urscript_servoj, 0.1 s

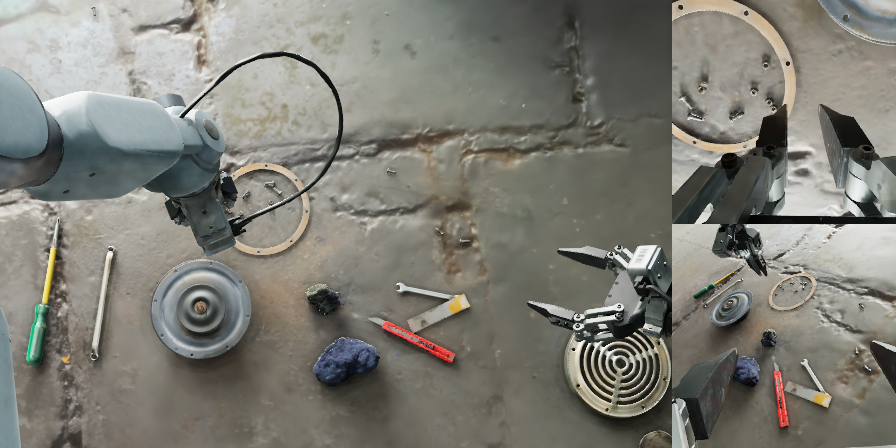R joints -71 29 7 84 48 1 -56, 357 -239 237, 29 84 -46, 83 -46 -33, 86. L joints -21 -72 123 -72 -7 -6 26, 438 196 64, 0 0 -100, -48 88 0, 20. Camera 136 -5 1332, 24 2 -97, 8 -100 0
servoj([-1.2392, 0.4984, 0.1173, 1.4678, 0.8305, 0.0103, -0.9832]) # right
rq_move(38) # right
servoj([-0.3663, -1.2633, 2.1553, -1.2645, -0.1272, -0.1050, 0.4527]) # left
rq_move(204) # left

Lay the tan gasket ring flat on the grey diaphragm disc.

rq_move(36) # right
servoj([-0.3481, -1.2682, 2.1276, -1.2438, -0.1206, -0.1011, 0.4755]) # left
rq_move(206) # left
